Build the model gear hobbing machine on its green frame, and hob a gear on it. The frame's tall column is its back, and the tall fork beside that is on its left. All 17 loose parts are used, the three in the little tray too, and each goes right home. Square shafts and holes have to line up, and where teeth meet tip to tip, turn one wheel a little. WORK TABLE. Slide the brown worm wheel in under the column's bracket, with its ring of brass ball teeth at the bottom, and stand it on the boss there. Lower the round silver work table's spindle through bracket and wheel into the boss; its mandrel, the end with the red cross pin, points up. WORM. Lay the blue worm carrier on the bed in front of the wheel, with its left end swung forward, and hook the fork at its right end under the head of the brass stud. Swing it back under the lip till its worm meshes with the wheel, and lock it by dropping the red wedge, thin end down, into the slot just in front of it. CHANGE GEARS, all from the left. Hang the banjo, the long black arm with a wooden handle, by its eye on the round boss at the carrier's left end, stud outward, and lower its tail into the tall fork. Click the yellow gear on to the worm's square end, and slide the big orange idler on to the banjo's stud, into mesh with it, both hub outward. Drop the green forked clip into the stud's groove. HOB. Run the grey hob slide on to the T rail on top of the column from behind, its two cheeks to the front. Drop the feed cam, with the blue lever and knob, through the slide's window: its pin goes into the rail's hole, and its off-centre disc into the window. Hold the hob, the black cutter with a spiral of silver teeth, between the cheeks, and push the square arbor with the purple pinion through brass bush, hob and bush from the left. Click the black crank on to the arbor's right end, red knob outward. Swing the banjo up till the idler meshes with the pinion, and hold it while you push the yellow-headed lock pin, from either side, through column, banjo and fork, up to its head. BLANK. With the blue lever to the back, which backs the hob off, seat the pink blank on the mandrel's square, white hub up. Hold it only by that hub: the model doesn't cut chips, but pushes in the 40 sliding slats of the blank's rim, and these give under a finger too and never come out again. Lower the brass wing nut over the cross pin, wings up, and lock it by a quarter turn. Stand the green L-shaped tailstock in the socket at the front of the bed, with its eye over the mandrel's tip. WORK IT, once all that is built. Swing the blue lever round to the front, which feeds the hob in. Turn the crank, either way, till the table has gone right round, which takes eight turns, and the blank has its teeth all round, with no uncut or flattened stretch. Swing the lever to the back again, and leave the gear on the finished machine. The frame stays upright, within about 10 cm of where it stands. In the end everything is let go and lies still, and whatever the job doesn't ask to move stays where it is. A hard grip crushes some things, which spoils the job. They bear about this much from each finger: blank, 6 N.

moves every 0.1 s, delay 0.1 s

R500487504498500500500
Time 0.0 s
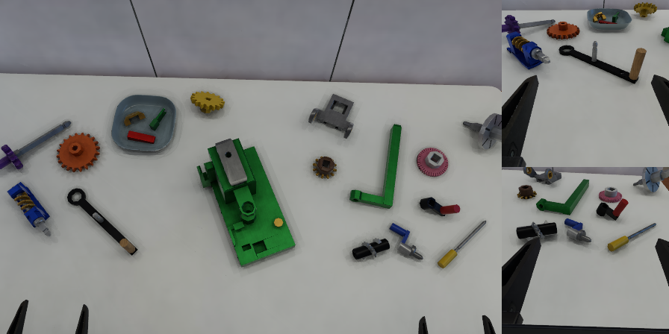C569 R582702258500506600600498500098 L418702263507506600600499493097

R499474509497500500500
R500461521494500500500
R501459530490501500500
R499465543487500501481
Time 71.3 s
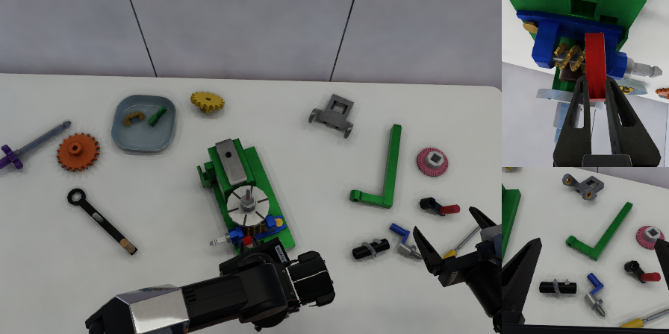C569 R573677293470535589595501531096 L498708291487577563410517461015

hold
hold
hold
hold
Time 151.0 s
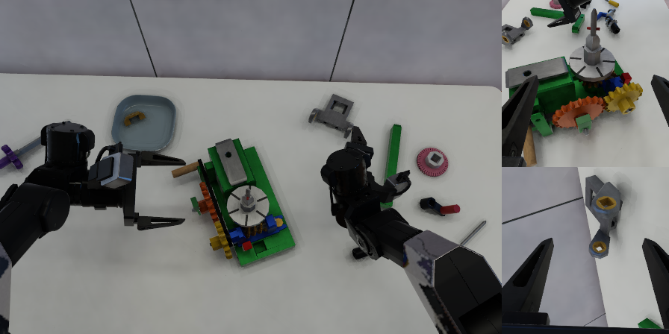C569 R547710341513549586480586454076 L471683306597523505505500400097

R502503502
R502501502
R502501502
R502501501
R502500501
R502500501
hold
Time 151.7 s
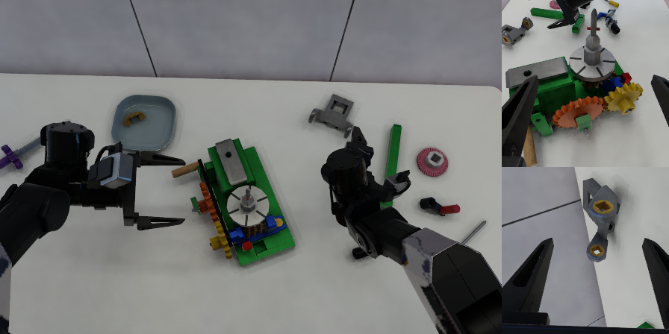C569 R547711341513549586479586454076 L471683306597523505505501400097

hold
hold
hold
R499509510501500501484
R499516518501500501484
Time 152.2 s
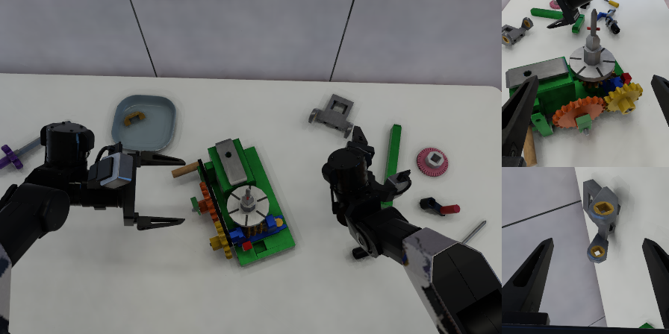C569 R547711342513549586479586454072 L471683306597523505505501400097

R501518514500500500491
R503518514
R503514515
R503512515
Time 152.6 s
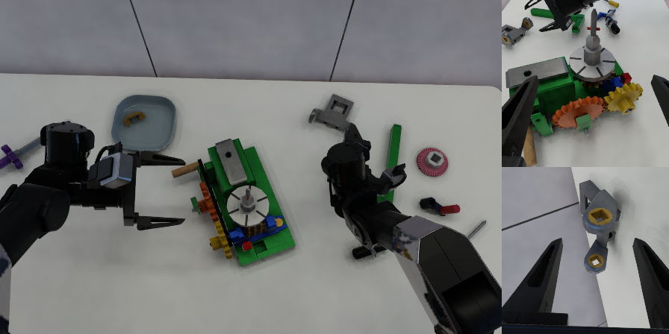C569 R547715348512548587478587455060 L471683306597523505505501400097

R503511512
R502509509
R502507508
R502506508
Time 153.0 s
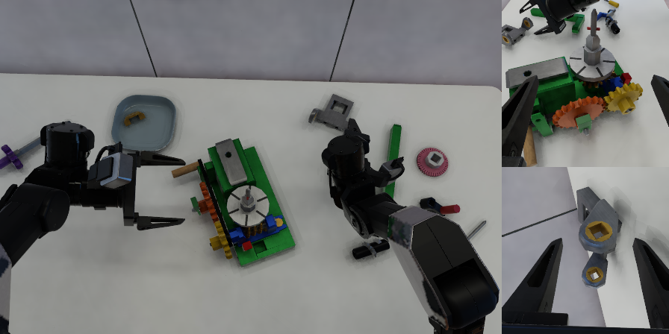C569 R548718352512548587478586455060 L471683306597523505505501400097

R502505508
R502505507
R501505507
R501503505500500499460
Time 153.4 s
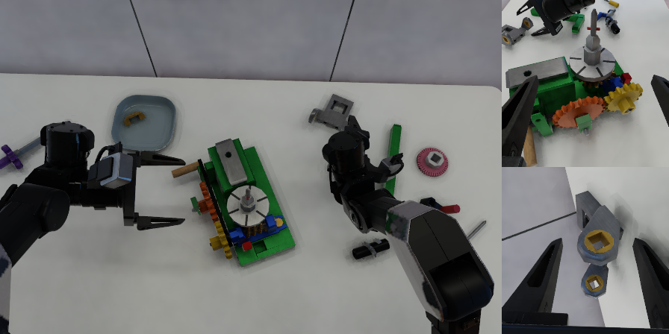C569 R548720354512548587478586455060 L471683306597523505505501400097

R500502502499500499460
R500501500499500500460
R500499500500500500469
R500500500500500500469
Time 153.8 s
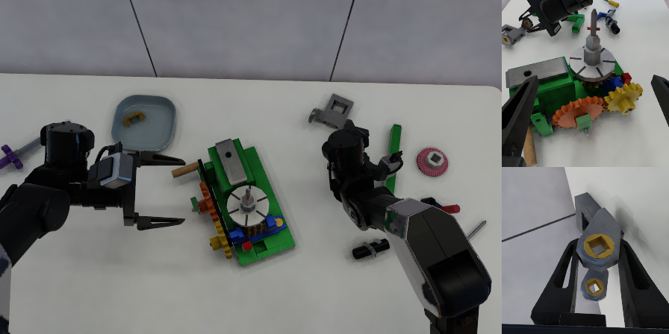C569 R549720355512548587478586455032 L471683306597523505505501400097

R500500500500500500469
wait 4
R500486500 L497496510500493500500
R500472501 L493492519500486501500
R489464502501496500490 L491489521502484501500
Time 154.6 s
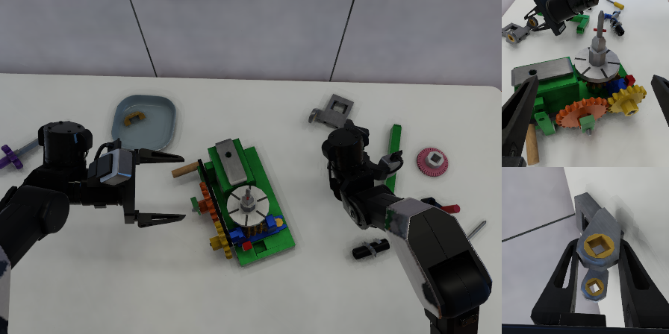C569 R549720355513551585479585452032 L470682309597523511511499401097

R478457506503492501490 L492489520501486500500
R475456507505492503490 L493492516501489500500
R468463506505490503490 L494493514501490500500
R461471504504487502490 L494493513500490499500
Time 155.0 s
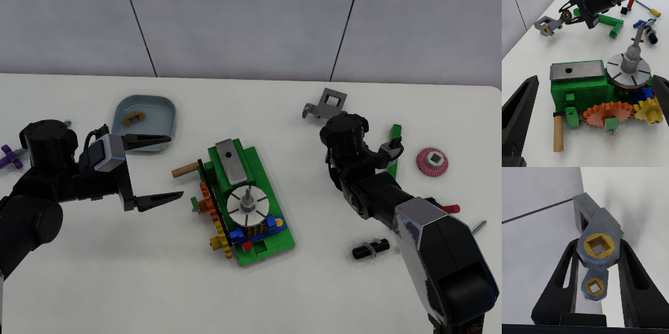C569 R544712356506554584484584448032 L468678317593523529529501404097

R459476503503486502490 L494492512500490499500
R458478501503486502490 L496496507500494500500
R458479500503486502490 L499499502
R460480499503487503490
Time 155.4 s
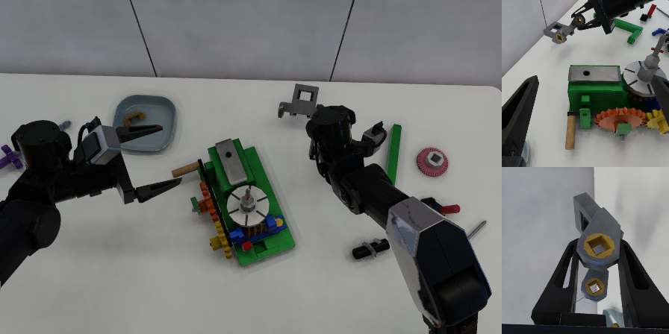C569 R530707356491555583493583445032 L466676320590522538539501408097

R460479497503486503490
R459479495503485502490
R461479495504487502490
R460479493504486503490
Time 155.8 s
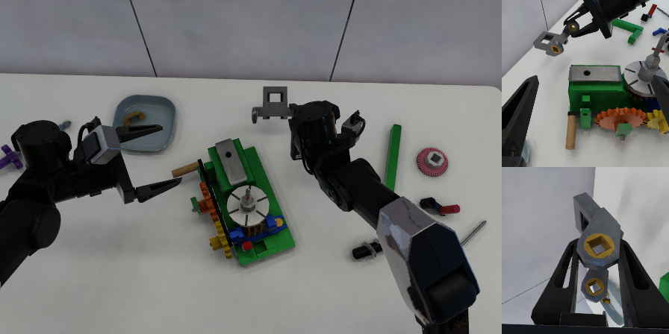C569 R517704355475555579503582444032 L466676320590522538539501408097

R459480489503485503490
R463481489504487503490
R467481488504488503490
R472482488504489503490
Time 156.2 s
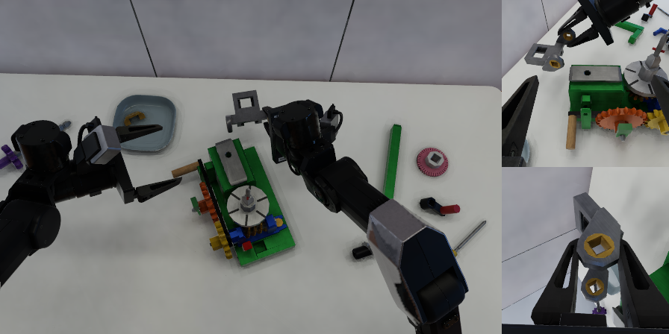C569 R504702351461555574512583445032 L466676320590522539539501408097

R476483489504491502490
R480483491504493502490
R483483493504494503490
R487485493504496503490
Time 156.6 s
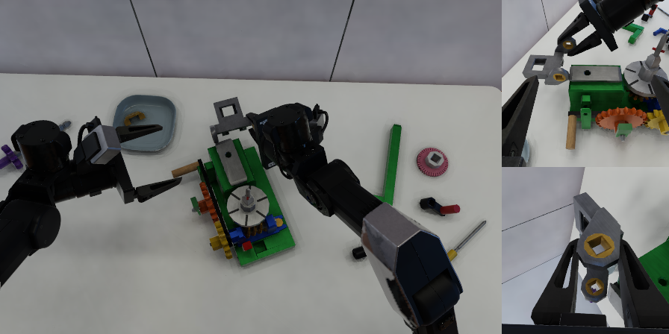C569 R497701347453555569518583447032 L466676320590522539539501408097

R491487493504497503490
R492488491503497503490
R492485492504497503490
R492484492504496503490
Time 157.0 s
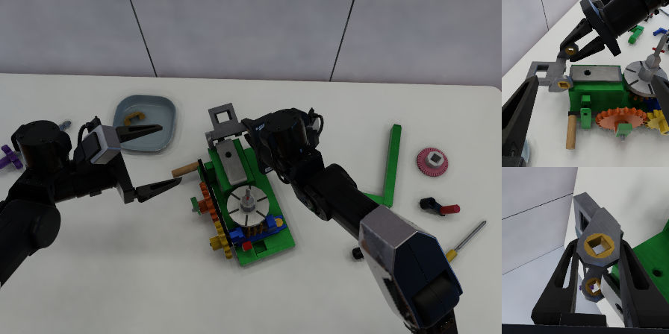C569 R495702345451555568519583447032 L466676320590522539539501408097

R491486491504496503490
R493487493503497503490
R494488495503498502490
R494488496502498502490
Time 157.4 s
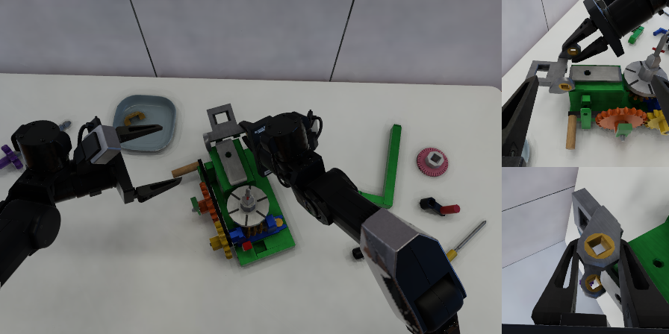C569 R495701343449553567520584449031 L466676320590522539539501408097

R494488497502498502490
R495488497502499502490
R495489497503499502490
R496490498503499502490
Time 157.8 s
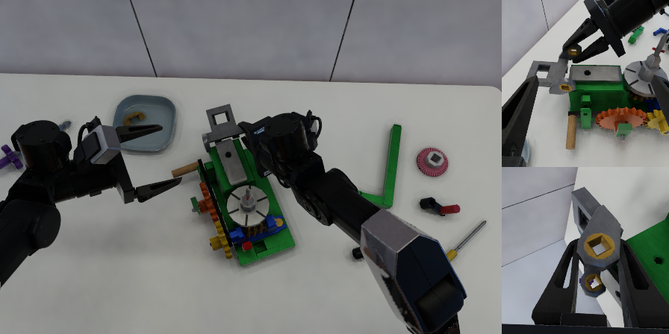C569 R494701343448553567520584449031 L466676320590522539539501408097

R498491500
R499493501
R500495501
R500497501
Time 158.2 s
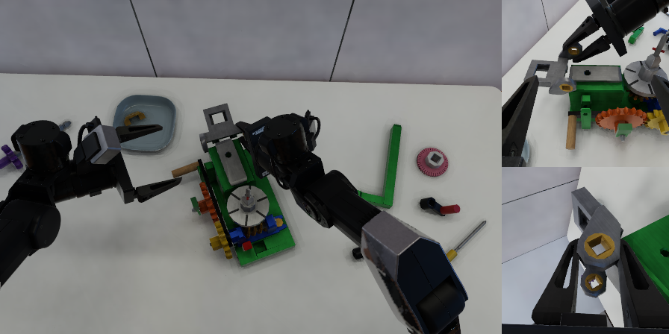C569 R493699342447552567519585450031 L466676320590522539539501408097

hold
hold
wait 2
R499498499499498502490
R499496498499495503490
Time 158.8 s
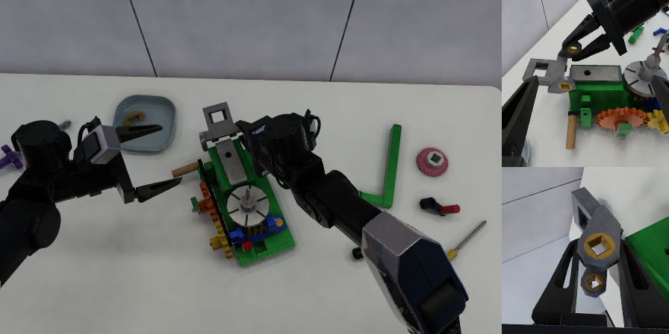C569 R493698342446551567519585451031 L466676320590522539539501408097

R499494499499494504490
R501494500499494504490
R504496502500497503490
R505498504
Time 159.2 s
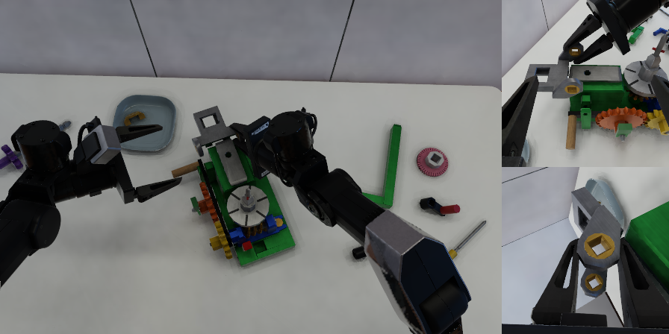C569 R490696340437549561519585451031 L466676320590522539539501408097

R504500503
R503501501
R502501501
R502501501
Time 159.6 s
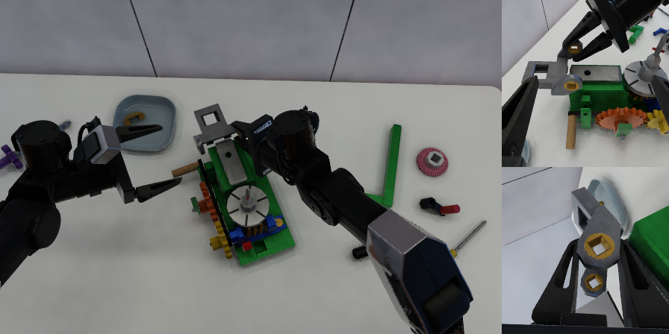C569 R491696341437548561518586452031 L466676320590522539539501408097

R502500501
hold
hold
hold
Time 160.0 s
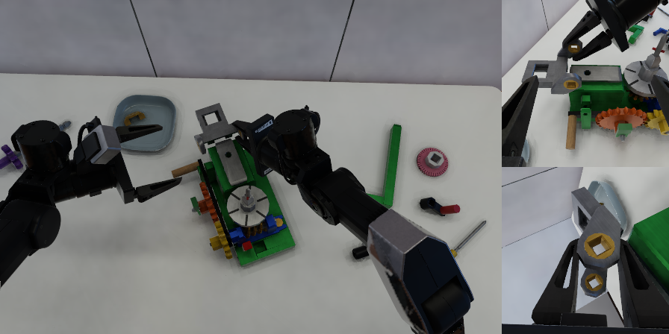C569 R492696341437548561518586452031 L466676320590522539539501408097

hold
R501501500500501499490
R502501500
R502501499
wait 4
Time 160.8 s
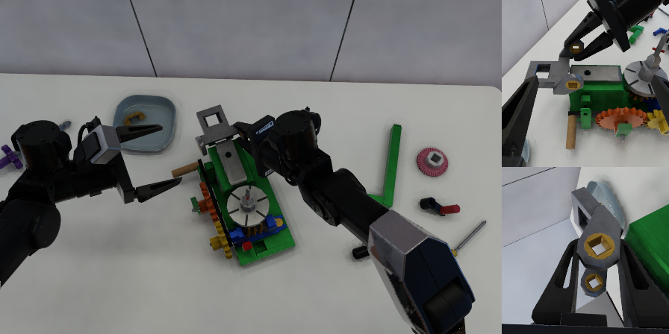C569 R492696340437549561519585451031 L466676320590522539539501408097

R501499501
R502499501
R502500500
R502500499
R502500498
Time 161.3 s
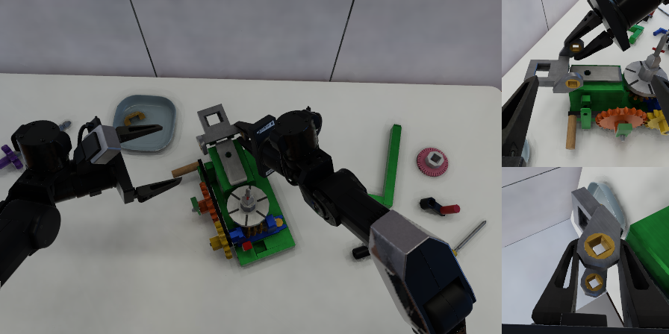C569 R492696340438548561519585451031 L466676320590522539539501408097

R502500497
R502499497
R501499497
hold
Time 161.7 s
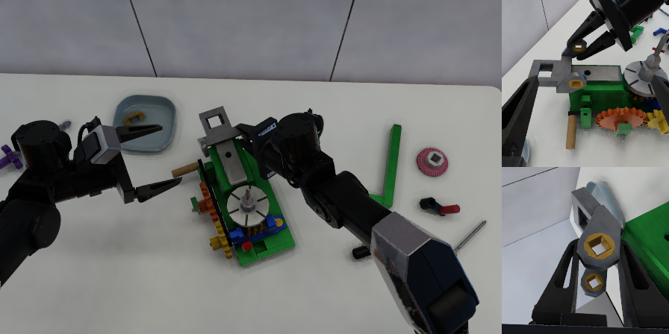C569 R493696339438549561519585451031 L466676320590522539539501408097

hold
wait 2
R500500498499499500490
R501500498498497499490
R502500496
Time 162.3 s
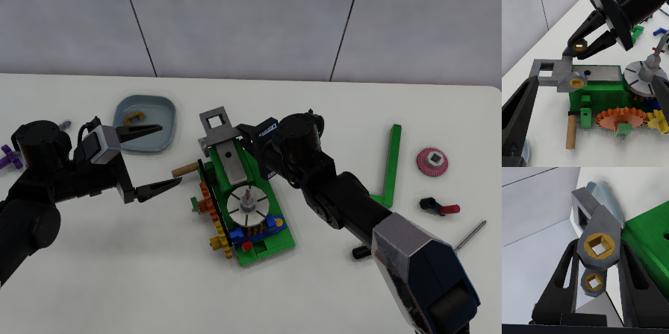C569 R493696339438549561519585451031 L466676320590522539539501408097

R503500497
R503500496
R503500496
R503500495
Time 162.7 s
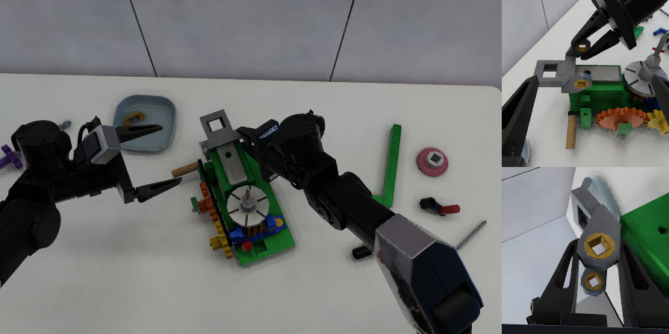C569 R494696338437550559521585451031 L466676320590522539539501408097

R503500495500501500490
R503500495
R503500495
R503500495
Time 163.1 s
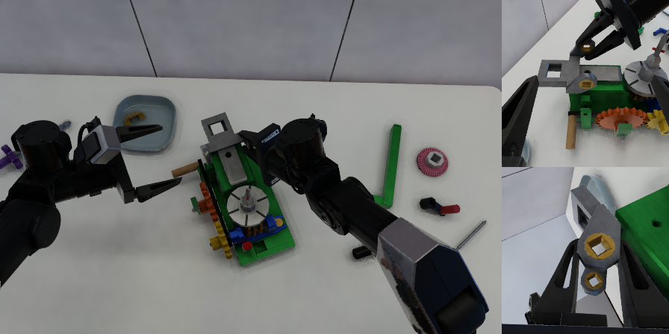C569 R494696336437550559520585451031 L466676320590522539539501408097

R503500495
R503500495500501500490
R503500495
R502500496
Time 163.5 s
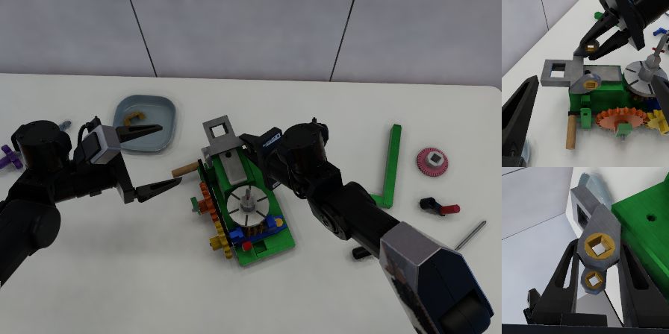C569 R495696334437549560520585451031 L466676320590522539539501408097

R502501498
R502501498
R502501498
R502501498
R502500498
R502500498
R502501498
R502500498
R502501498
R502500498
R502500498
R502501498
R502500499498498500490
R501500501497496500490
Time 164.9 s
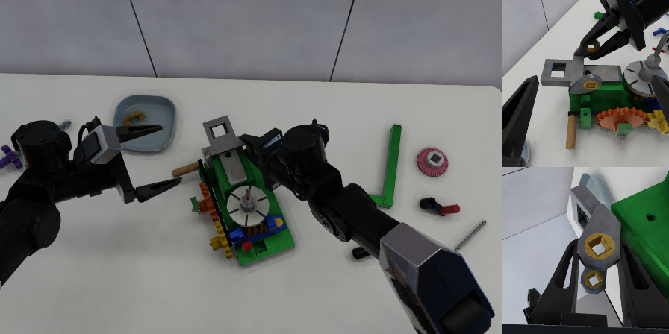C569 R495696334437549560520585452031 L466676320590522539539501408097

R502500500497497500490
R503500499
R503500498
R504500497
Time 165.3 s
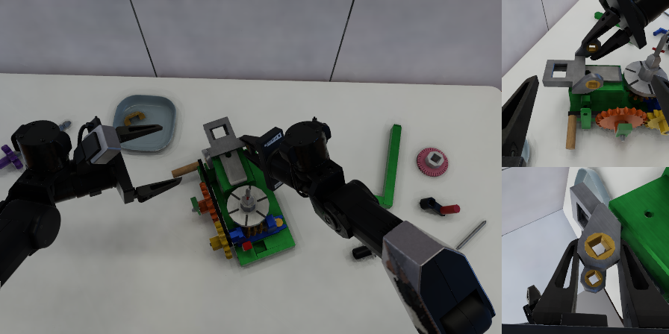C569 R495696333435550557521584450031 L466676320590522539539501408097

R504500496
R503500496
R504500495
R504501494
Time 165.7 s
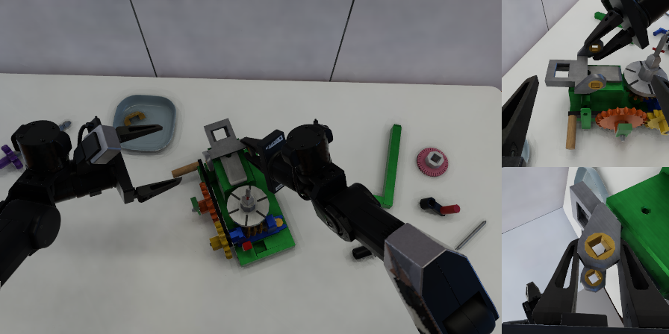C569 R495696332434550557521584451031 L466676320590522539539501408097

R505501492
R505500491499501499490
R504498492
R504497493
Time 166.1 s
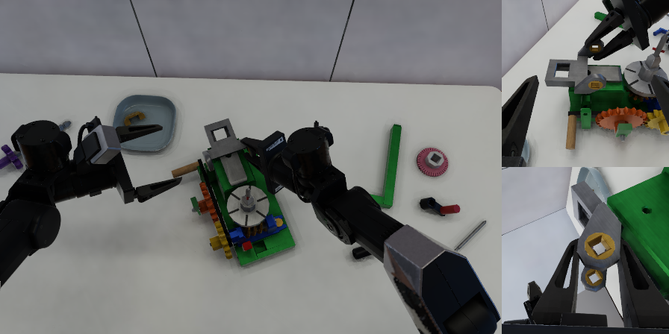C569 R495696332435548559519585452031 L466676320590522539539501408097

R504497493
R504497494
R504497494
R505498494
R505498494
R505497494
R505497494
R505498494
R505497494
R505497494
R505497494
R503498497
R501498499
R502500499499500499490
R500501501
